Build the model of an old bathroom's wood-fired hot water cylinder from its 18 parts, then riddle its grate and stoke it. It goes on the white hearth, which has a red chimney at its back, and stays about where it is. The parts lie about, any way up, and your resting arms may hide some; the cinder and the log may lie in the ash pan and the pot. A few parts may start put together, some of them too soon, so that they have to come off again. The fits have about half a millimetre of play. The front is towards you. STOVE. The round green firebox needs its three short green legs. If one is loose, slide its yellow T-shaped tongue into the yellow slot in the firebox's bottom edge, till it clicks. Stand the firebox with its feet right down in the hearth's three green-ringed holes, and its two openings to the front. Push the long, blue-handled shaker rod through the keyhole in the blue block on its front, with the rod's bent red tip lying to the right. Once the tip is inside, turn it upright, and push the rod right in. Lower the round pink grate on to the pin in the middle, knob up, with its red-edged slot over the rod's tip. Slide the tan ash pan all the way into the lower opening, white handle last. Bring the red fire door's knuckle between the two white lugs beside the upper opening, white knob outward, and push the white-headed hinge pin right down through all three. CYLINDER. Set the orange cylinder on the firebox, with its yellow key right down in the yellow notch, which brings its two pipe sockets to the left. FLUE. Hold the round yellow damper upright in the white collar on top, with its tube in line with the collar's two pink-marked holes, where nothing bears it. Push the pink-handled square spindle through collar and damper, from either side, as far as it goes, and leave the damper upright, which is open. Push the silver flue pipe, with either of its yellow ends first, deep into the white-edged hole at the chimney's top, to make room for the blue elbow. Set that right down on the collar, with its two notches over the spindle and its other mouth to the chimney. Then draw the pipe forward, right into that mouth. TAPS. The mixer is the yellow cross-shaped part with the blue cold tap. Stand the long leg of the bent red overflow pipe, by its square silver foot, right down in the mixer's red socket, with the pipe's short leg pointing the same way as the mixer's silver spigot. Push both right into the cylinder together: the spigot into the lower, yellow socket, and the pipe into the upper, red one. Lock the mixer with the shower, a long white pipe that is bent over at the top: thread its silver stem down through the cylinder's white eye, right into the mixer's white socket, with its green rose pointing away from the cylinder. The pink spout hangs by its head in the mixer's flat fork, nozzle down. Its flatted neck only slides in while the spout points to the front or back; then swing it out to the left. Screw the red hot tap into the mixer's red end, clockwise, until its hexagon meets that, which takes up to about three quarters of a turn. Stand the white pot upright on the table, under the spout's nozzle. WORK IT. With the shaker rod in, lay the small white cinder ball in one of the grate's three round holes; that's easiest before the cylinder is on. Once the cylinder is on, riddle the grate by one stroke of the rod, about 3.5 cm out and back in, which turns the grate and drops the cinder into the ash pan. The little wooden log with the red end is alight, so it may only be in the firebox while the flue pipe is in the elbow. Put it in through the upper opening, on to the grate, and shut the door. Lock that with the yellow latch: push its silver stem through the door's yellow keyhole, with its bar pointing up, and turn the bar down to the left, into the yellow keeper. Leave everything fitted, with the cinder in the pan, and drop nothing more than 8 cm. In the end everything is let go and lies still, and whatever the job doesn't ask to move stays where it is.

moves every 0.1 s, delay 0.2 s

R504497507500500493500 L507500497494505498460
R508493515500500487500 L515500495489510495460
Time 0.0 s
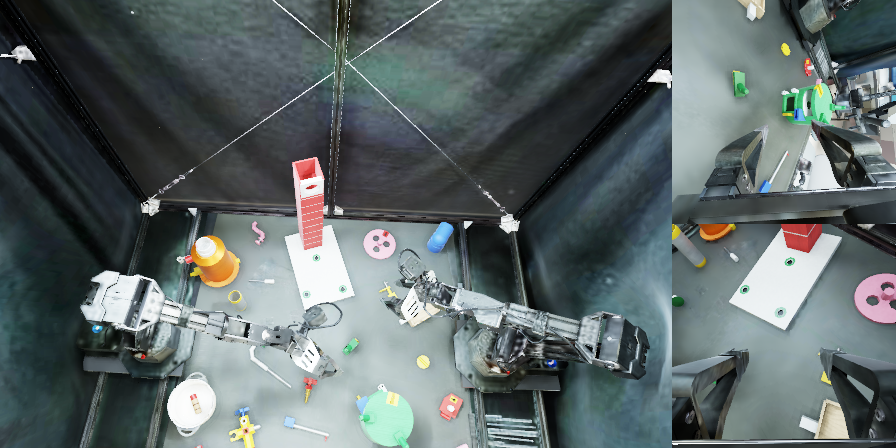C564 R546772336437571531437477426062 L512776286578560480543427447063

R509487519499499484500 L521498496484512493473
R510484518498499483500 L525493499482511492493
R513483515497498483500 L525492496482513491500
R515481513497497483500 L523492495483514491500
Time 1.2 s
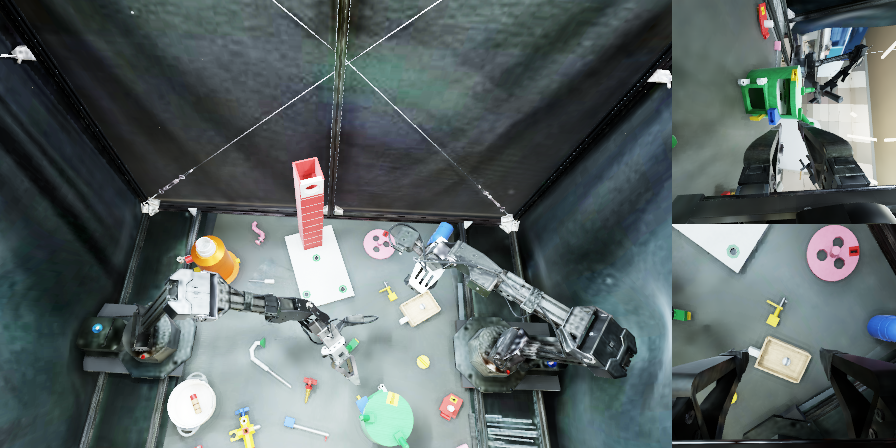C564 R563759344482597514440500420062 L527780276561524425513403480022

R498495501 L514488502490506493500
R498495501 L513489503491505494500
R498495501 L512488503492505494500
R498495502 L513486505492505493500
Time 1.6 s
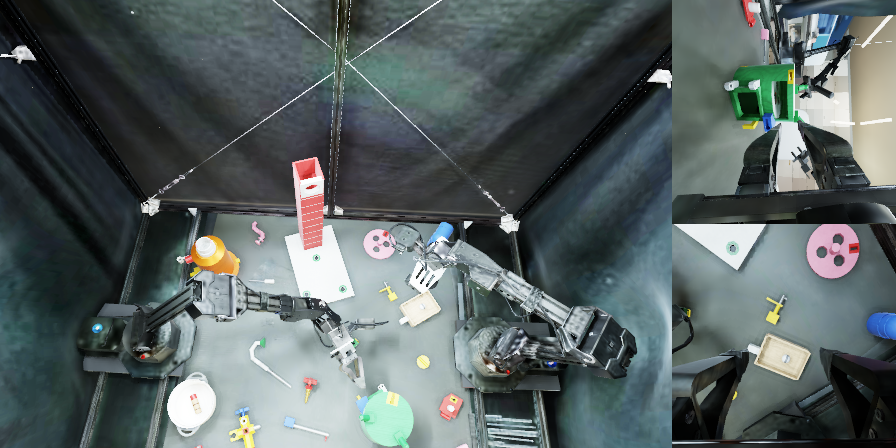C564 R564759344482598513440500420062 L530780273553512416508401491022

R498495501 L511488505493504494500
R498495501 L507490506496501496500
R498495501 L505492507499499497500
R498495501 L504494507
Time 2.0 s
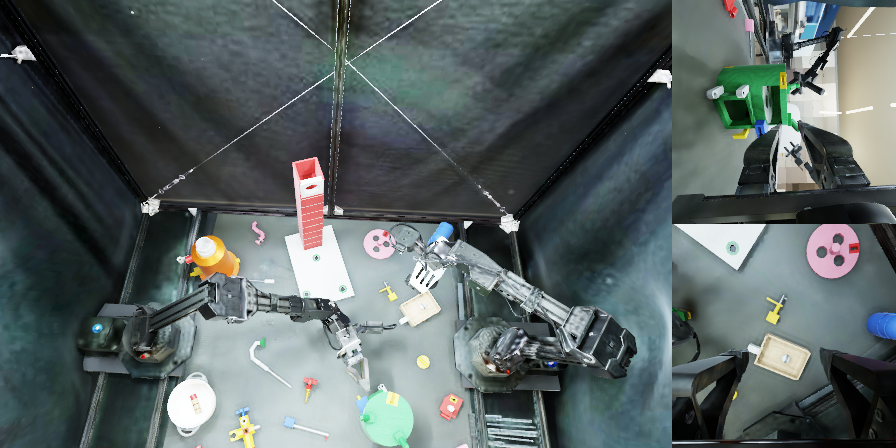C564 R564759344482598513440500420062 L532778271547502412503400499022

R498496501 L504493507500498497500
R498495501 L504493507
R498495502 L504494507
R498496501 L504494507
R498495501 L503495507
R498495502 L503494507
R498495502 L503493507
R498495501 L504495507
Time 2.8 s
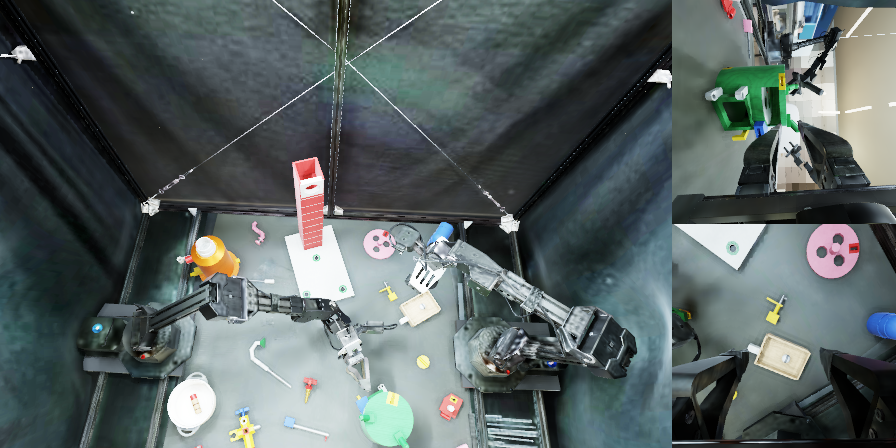C564 R564759344482598513440500420062 L533778271547501412502400500022

R498495502 L504494507
R498495502 L503495507
R498495501 L503493507
R498495502 L503495507
R498495501 L503495507
R498495502 L503494507
R498495501 L503495507
R498495501 L503494507
R498496501 L505498503500499499500
R498495501 L506502501
R498495502 L506505497
R498495501 L504506495
R498495501 L505508495
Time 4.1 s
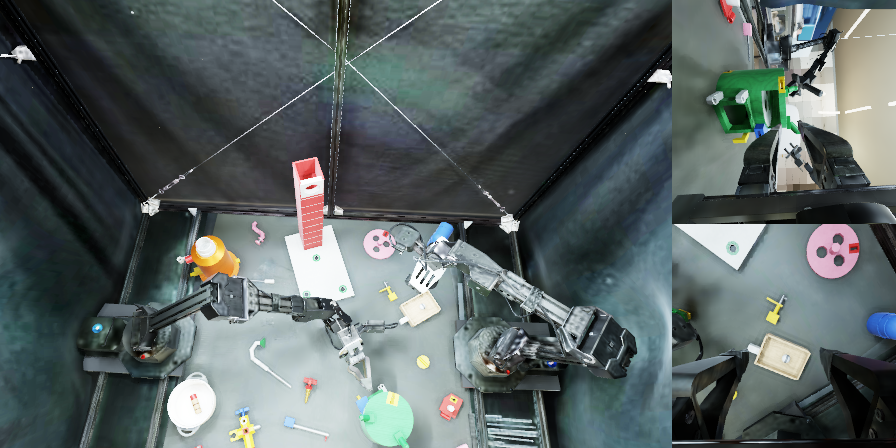C564 R564759344482598513440500420062 L534778272548500412501400500022

R498495501 L505509495499500501500
R498495501 L506509496
R498495502 L503501497
R498496501 L502492499
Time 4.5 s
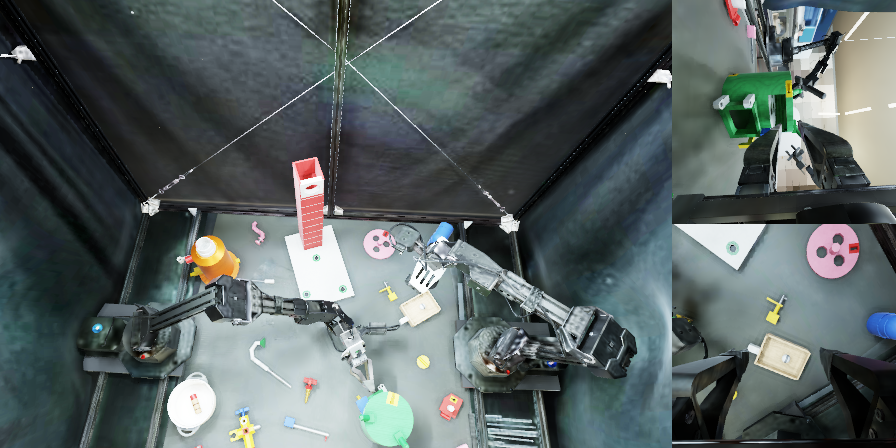C564 R564759344482597513440500420062 L536781271549501413502400500022

R498497501 L501491498
R499497501 L501491498
R499497501 L501491498
R499498501 L501491498
R498497501 L501490498
R498498501 L501491499
R499498501 L501491499
R499498501 L501491498
R499497501 L501491498
R499498501 L501491498
R498497501 L501491498
R498498501 L501491498
R498497501 L501491499
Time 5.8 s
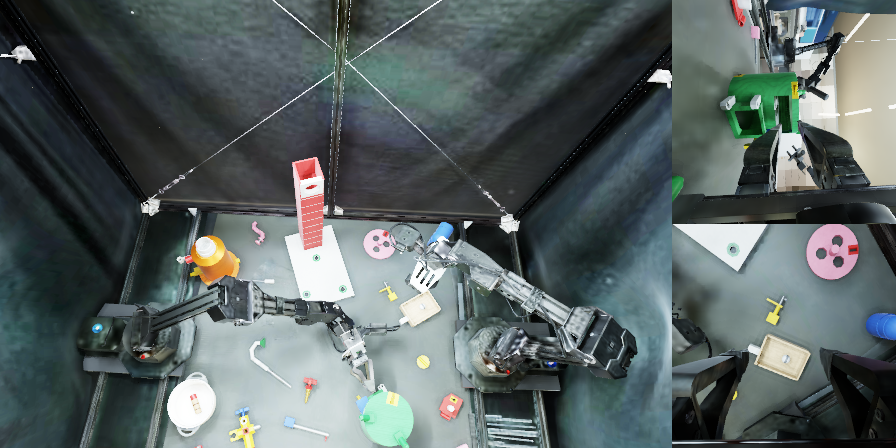C564 R564758344482597513440500420062 L536783271549501413503400501022

R498497501 L501493498
R499498501 L501494498
R499497502 L501495499
R499497501 L500494498
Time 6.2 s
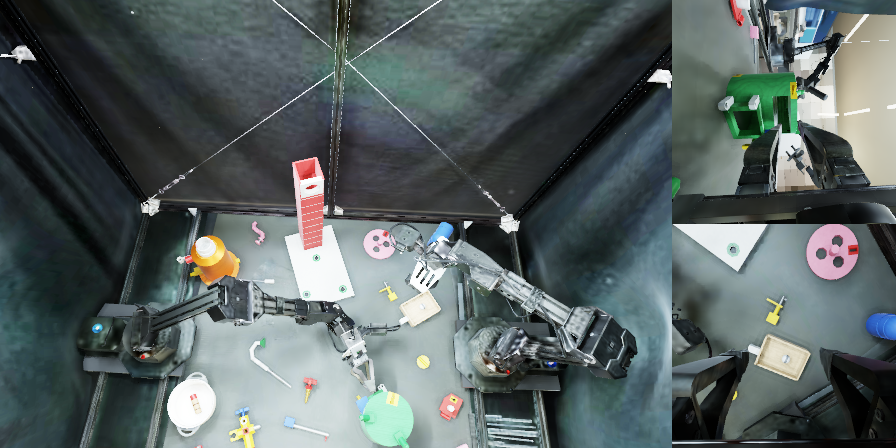C564 R564758344482597513440500420062 L536782271549500413503400501022

R498497501 L500495499
R499498501 L500495499
R499498501 L500495499
R499497501 L500496499
R499497501 L500495499
R499498501 L500495499
R499498501 L500496499
R499498501 L500496499
R498498501 L500495499
R499498501 L500496499
R499497501 L500495499
R499498501 L501490497501500497500
L503484494501501496500
L504489491501500498500
R499498501 L505497487
R499498501 L503499488
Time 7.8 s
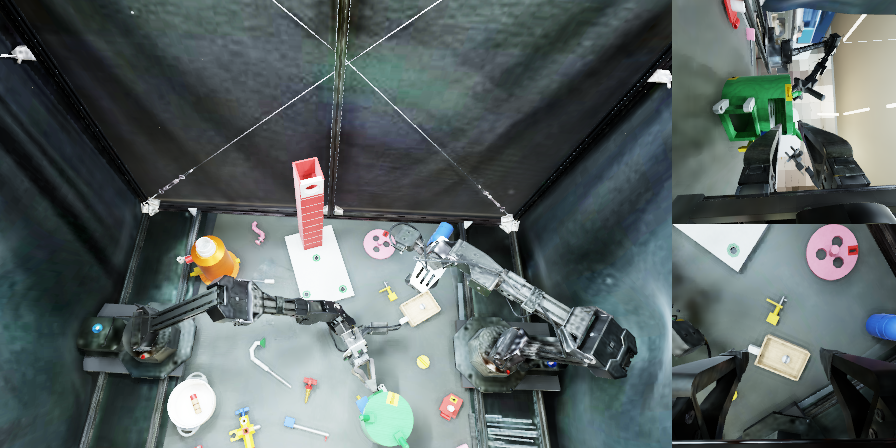C564 R564758344482597514440500420062 L537780271549500413501400501022

R499498501 L503499488
R499498501 L504501489
L504503490
L503504489
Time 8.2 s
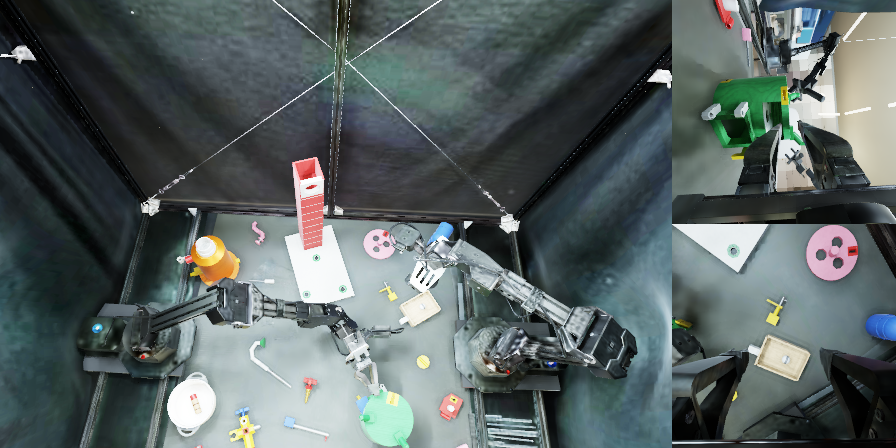C564 R564758344481597514440500420062 L539779269549500413500400501022

L502506486
L502505485
L501506488
L500504492
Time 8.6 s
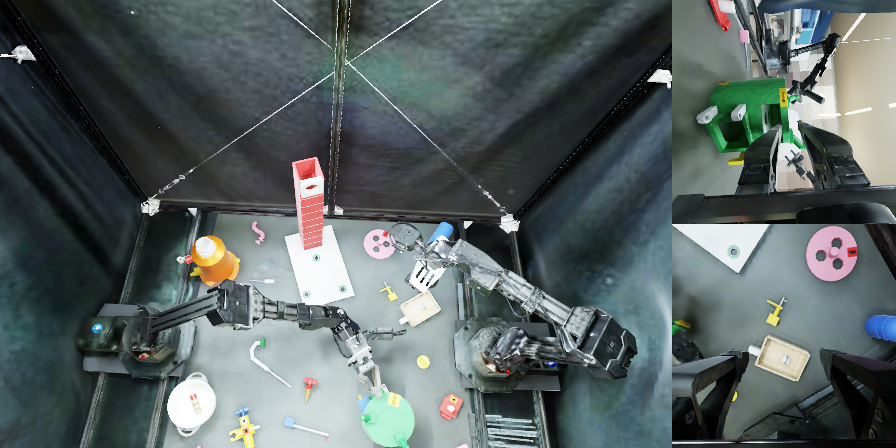C564 R563758344481597514440500420062 L540778267550499413500400500022

L499504495
L499504496
L499504496
L498503495
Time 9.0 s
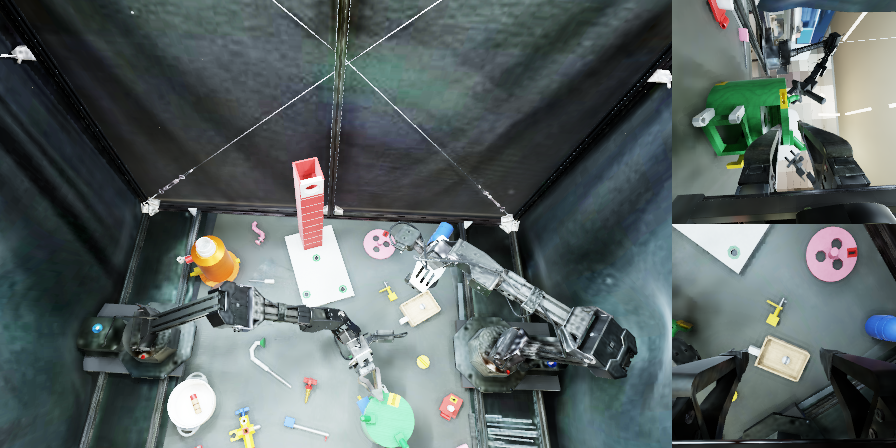C564 R563758344481597514440500420062 L540778266550499413500400501022

L498504495
L499503495
L499504495
L499503496
L498504495
L499504495
L498503495
L498504495
L498504495
L498504495
L499503495
L499504496
L499504495
L499504496
L499504496
L499502497
L499502498
L499502498
L501497493500493500500
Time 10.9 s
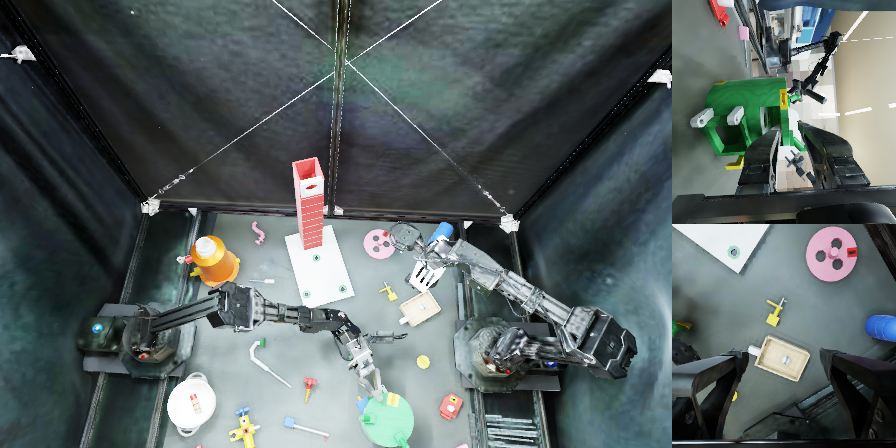C564 R563758344481597514440500420062 L540778265549500413500400501022

L503493489500485499500
L502491484501481499500
L502491484501480499500
L502495486500480500500
L501495485499480500500
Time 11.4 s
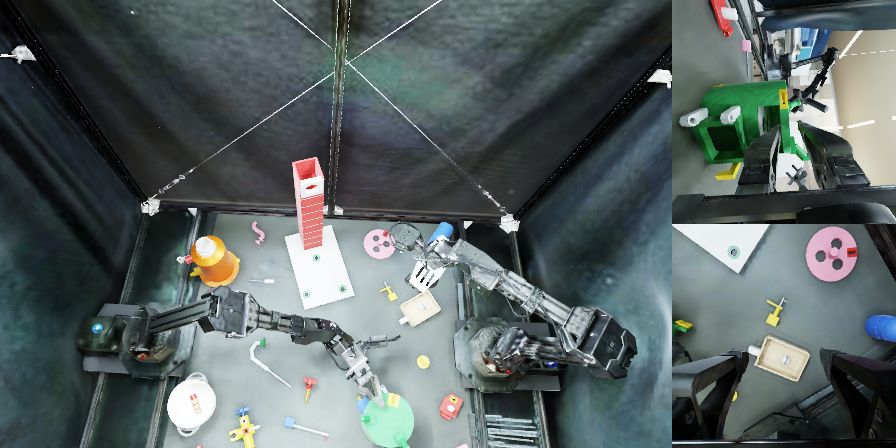C564 R563758344481597514440500420062 L542778261563500423499400500022

L500496484499480501500
L500496483499480501500
L500496484500480501500
L500496485500480500500
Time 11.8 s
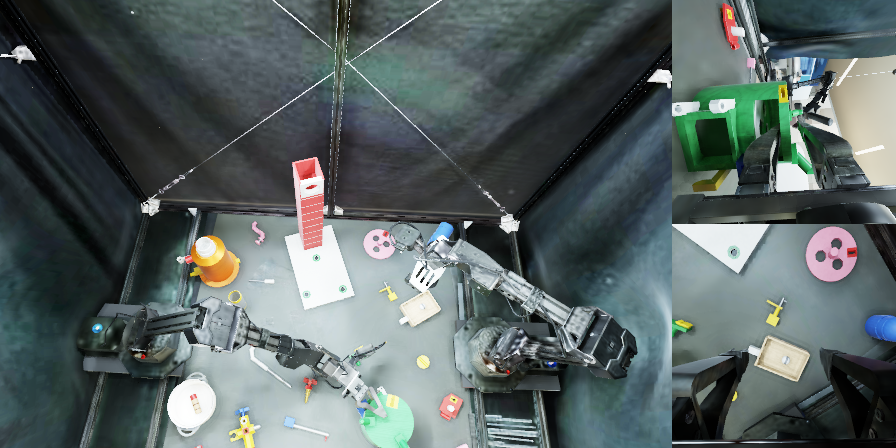C564 R563758344481597514440500420062 L543779256581499441499400500022

L501499486499480501500
L502501486499487501500
L501502492499494501500
L501500498
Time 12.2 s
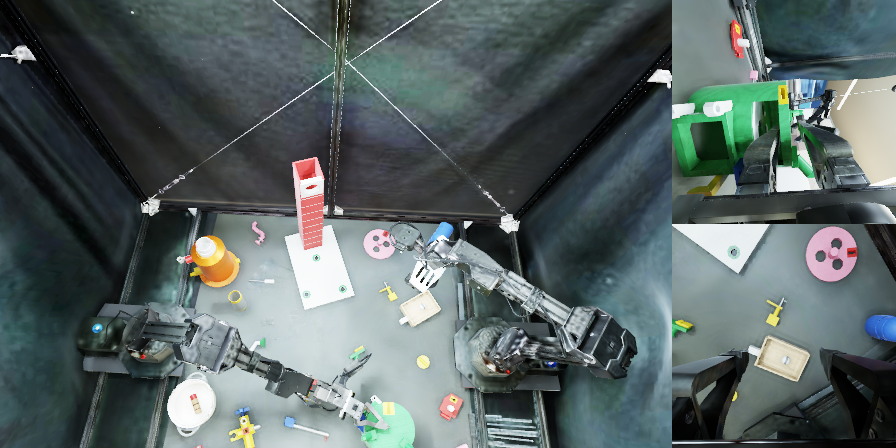C564 R563758344481597514440500420062 L543779251592500461500400500022

hold
L501500502
hold
hold
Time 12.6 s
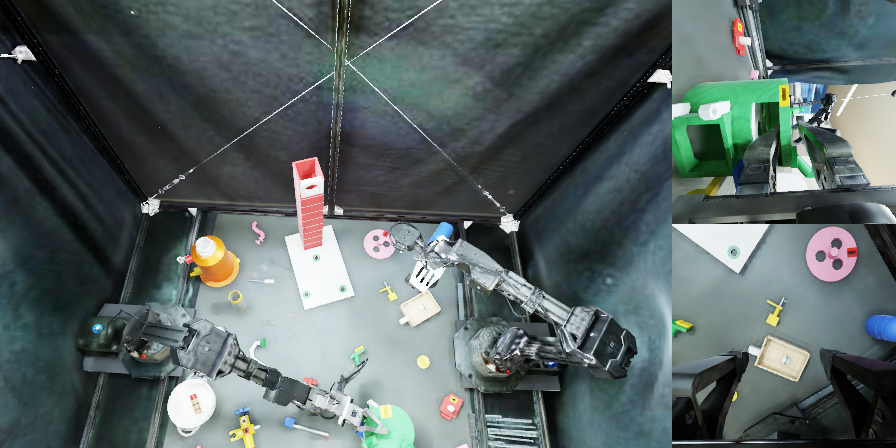C564 R563758344481597514440500420062 L543779249594500465501400502022

hold
hold
hold
hold
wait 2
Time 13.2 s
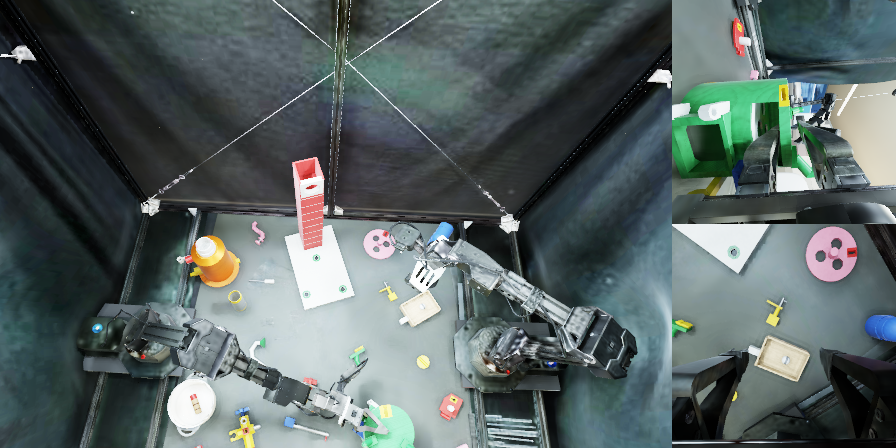C564 R563758344481597514440500420062 L543779249593500464501400501022

hold
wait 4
L501500501500500500478
L501501501500500500478
L500499500500500500491
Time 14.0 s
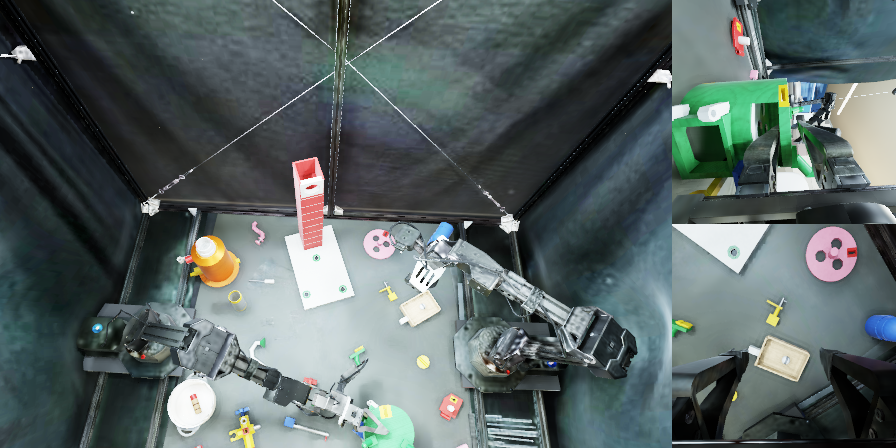C564 R563758344481597514440500420062 L543779249593500464500400501016

L501497501500499500492
L501497501500499500492
L501497501
L501496500
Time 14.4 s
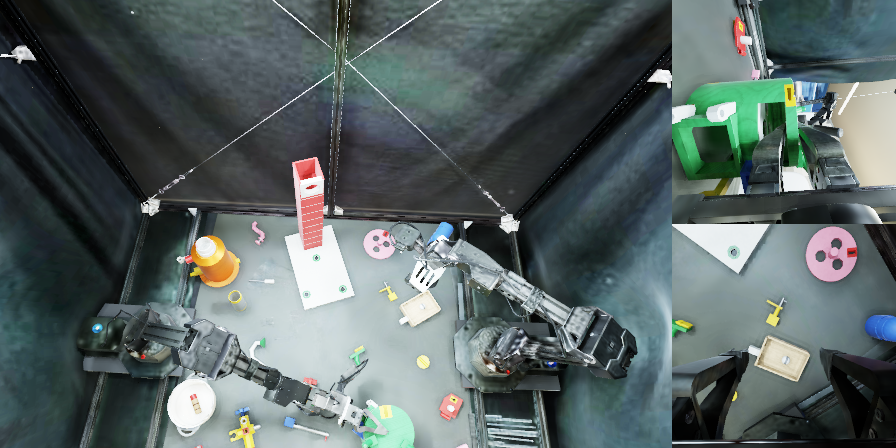C564 R563758344481597514440500420062 L543780249593501464501400500010

L501496500
L501496501
L501495500
L501496500
L500496500
L501496501
L501497501
L500496500
L501497501
L501497501
L501496501
L500496500
L500497500
L501496501
L501496501
L501496501
L500496500
L500496501
R499499497498503501478 L501481501500506499492
R497499494496506502478 L502467500500512499492
R498499495496505502487 L502467501500510499492
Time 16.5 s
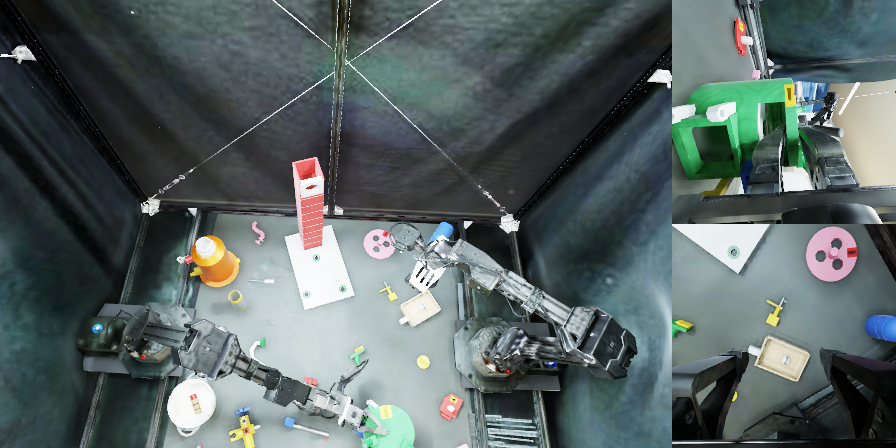C564 R563758344481597514440500420058 L543780249593501463501400500010

R497498495496506502500 L501458501501510497492
R496497494495508503500 L499453498501513497492
R495496490492512505500 L498454500508512494492
R493496487489516506500 L498459504514509490492
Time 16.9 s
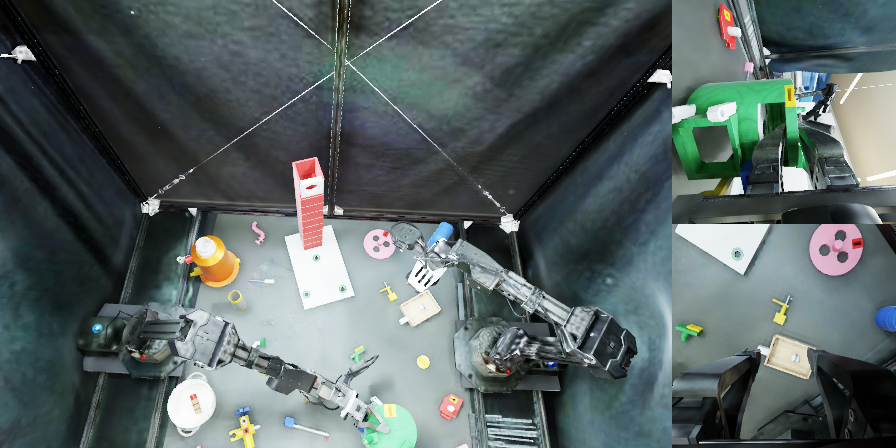C564 R563758342480597510434494425040 L544773249587503451503400499010

R491494486488517506500 L494468506517507490492
R491493486487518506500 L492473507518506491492
R491491487487517506500 L490473509519506490492
R491491486487517506500 L490475511519506490492
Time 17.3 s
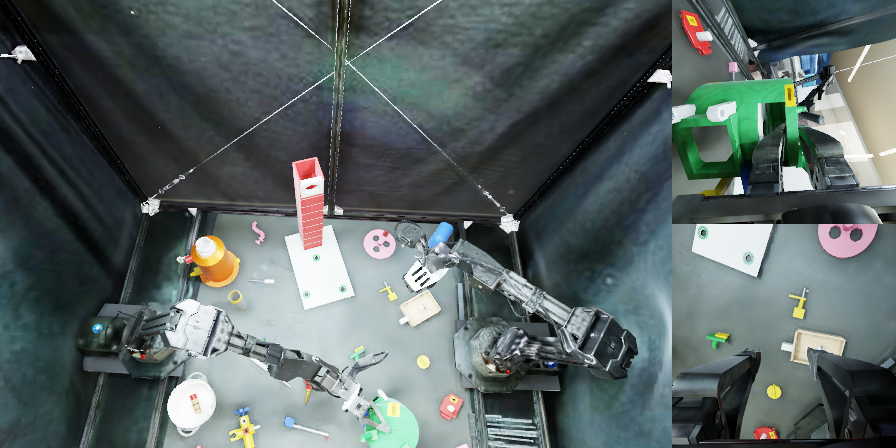C564 R560757337474597502422481441040 L543764250581505442494402482010

R491491486486517505500 L488477513519505491492
R490489487486517505500 L487479513519505491492
R490489487485517504500 L486480513519505491492
R491489487485517504500 L486481514519505491492
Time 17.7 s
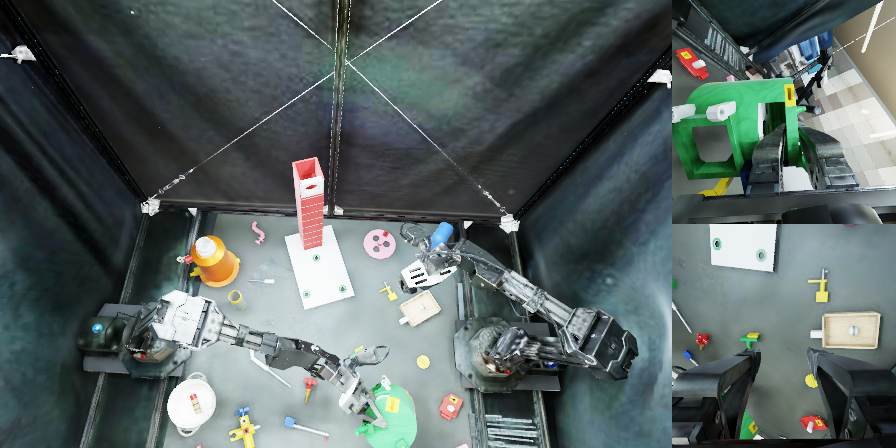C564 R556754331467594493413467464040 L540758253577510437480410461010

R491489487485516503500 L485482515519505491492
R490488487485516503500 L484483516519505491492
R490487487485516503500 L484484517518505492492
R490487487484516503500 L484485518519505492492
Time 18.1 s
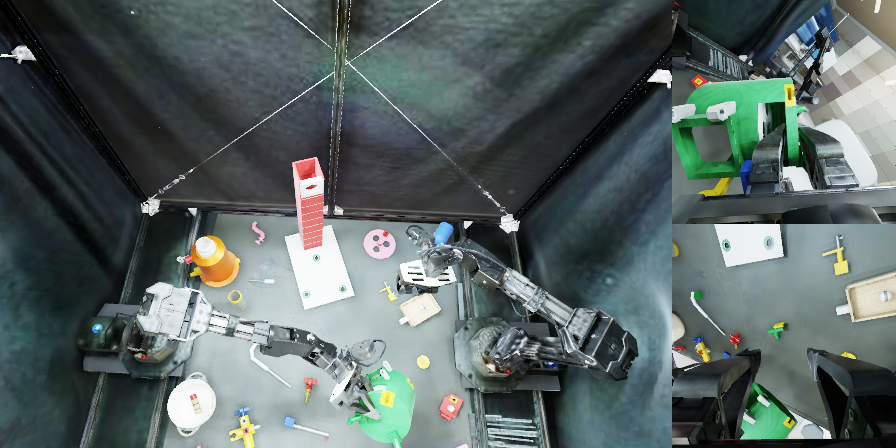C564 R553751325461590483409459490040 L536754257574517435467425443010

R491485487484515503500 L483485517519505492492
R492486487483515502500 L483485517519506491492
R491485488483514501500 L483486518518505491492
R491485488483514501500 L483487518518505491492
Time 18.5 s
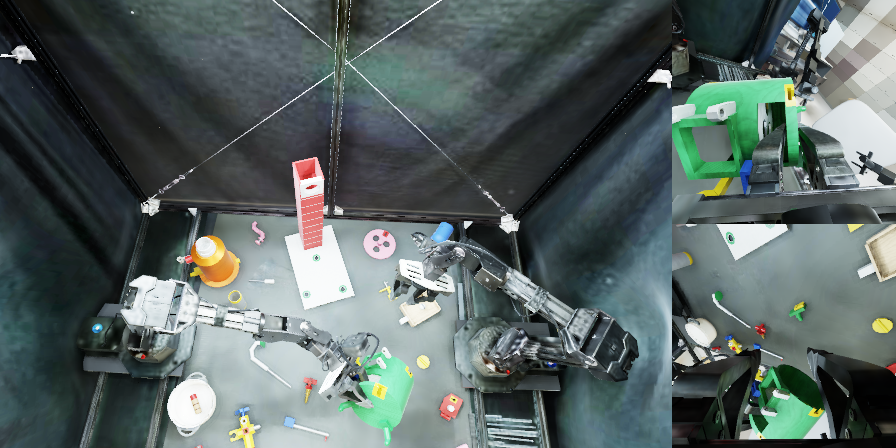C564 R549747320454585474411457517040 L531750263571524434455444430010

R492485488483514501500 L483487518518505492492
R492484488482513500500 L483488518518505492492
R493484489482513500500 L483487517519505492492
R493485489482513499500 L483487517519505492492
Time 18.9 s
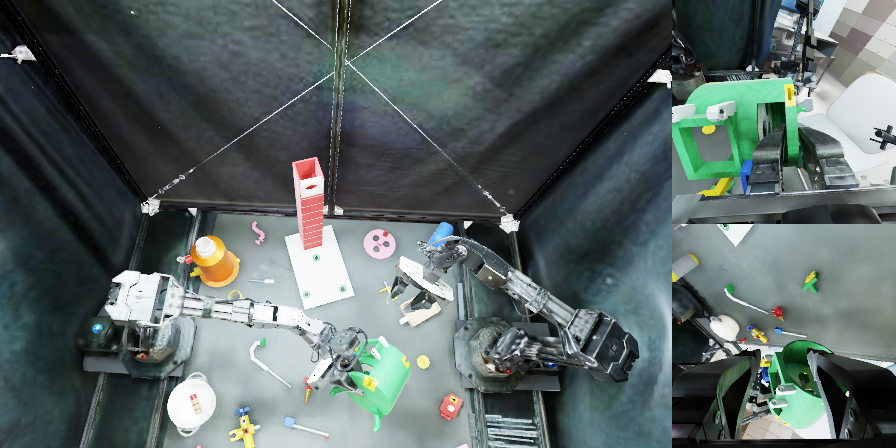C564 R545742315448578466417463542040 L526746269570531435444467424010

R493485489481512499500 L484487518518505491492
R494485489481512498500 L485488518518504491492
R496488491484509498500 L486488517518504492492
R498492492487507498500 L486487515518504492492
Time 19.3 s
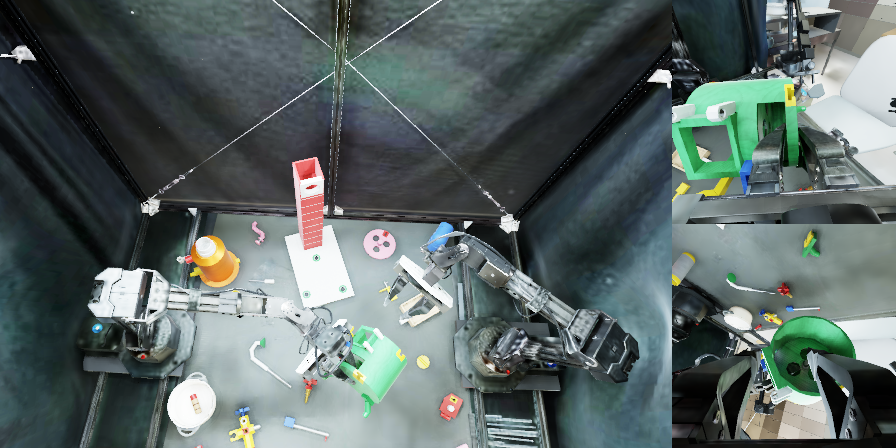C564 R543736310443570458425476562040 L521742274569538438436493424010

R499494494489506498500 L492492510511502495492
R499496493489505498500 L497496504503500498492
R499495492485507497500
R498493490481509496500 L499498501
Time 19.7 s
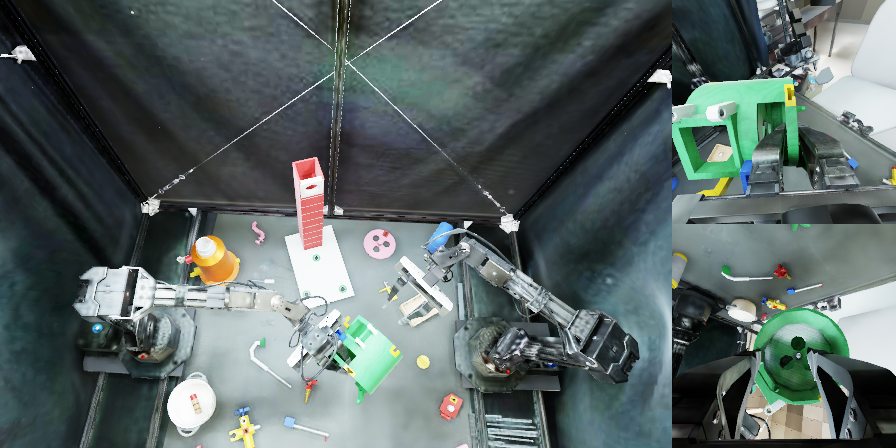C564 R541733308440564453431488571040 L517739278569544442432513428010

R498492490479510495500 L500499502
R498492490479509494500
R499492490479508494500 L500499502
R499493490478508493500
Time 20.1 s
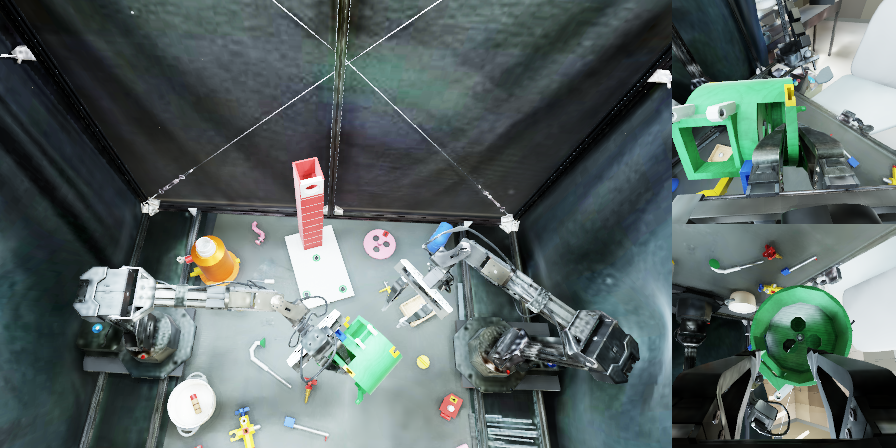C564 R540729304437556447439507579040 L517739278569544442431513429010

R499494490478508493500
R500494491478508493500 L500498501
R500495491478507492500
R501495492478506492500
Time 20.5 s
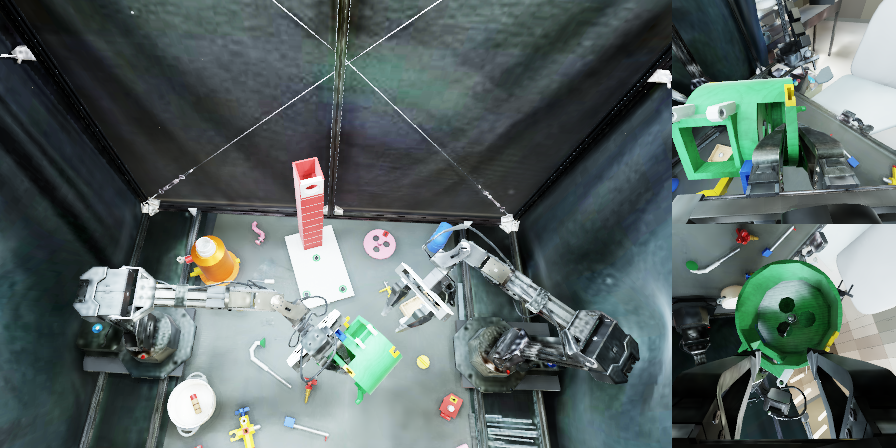C564 R538725301435547441449531580040 L517739278569544442431513429010

R500495492478506492500
R501496492477506491500
R501498493477505491500
R502499494477505491500
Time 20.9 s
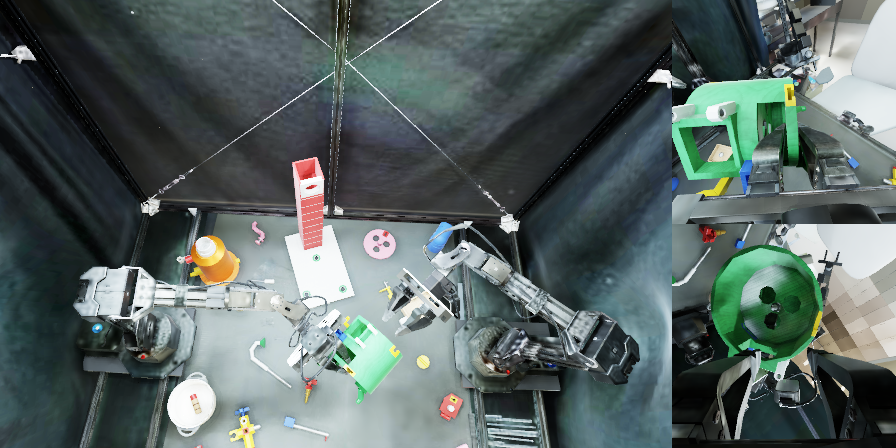C564 R538722298433537435459555573040 L517739279569543442432513428010

R502499495477505491500
R502499495477505490500
R501500496477504490500
R502502496477504489500
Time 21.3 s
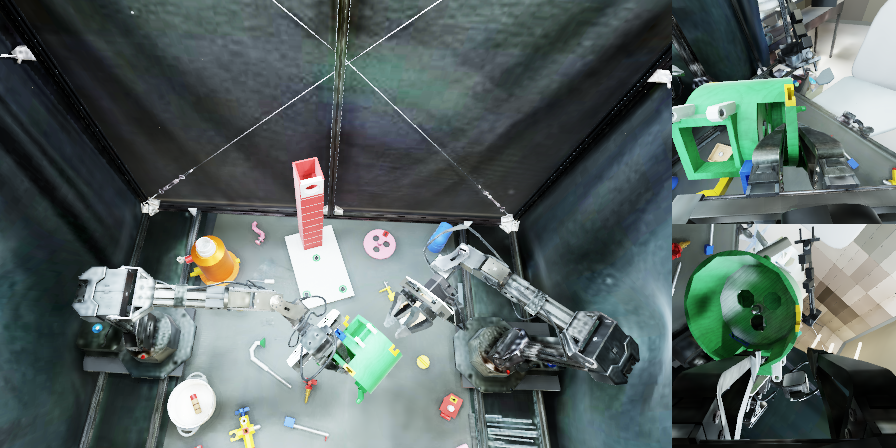C564 R538720296432526432470576558040 L517739279570543442432512427010

R502502497477504489500
R502503497477503489500
R502502498485502493500
R501501499493501497500
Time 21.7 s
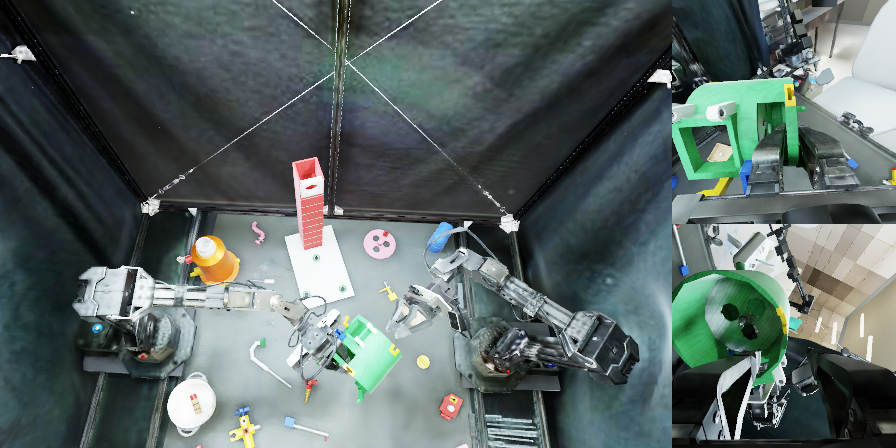C564 R538720295431516429482591538040 L517739279570543442432512427010

R501501500497500499500
R501502500497500499500
R501502500497500499500
R501502500497500499500
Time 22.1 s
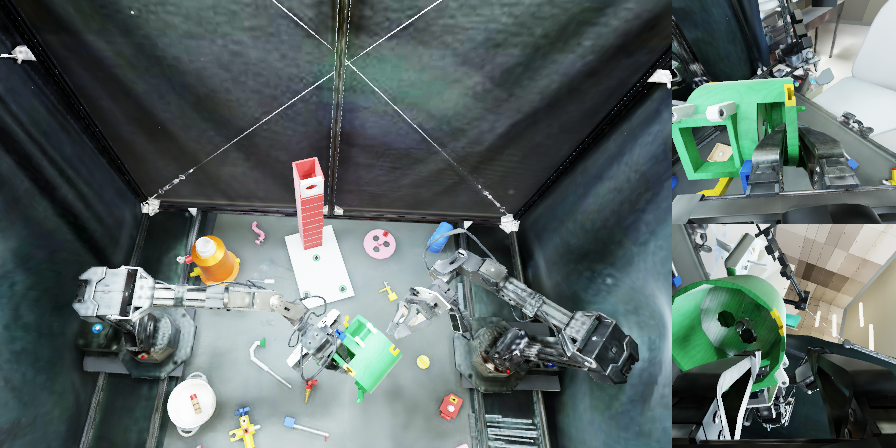C564 R538720295431513429486594532040 L517739279570543442432512427010

R500502500
R501502500
R501502500
R501502500
R501502500
R501502500
R501502500
R501502500
R501502500
R501502500
R501502500
R500502501
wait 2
R496505494498501499500
R491508487497501498500
R487508482497500498500
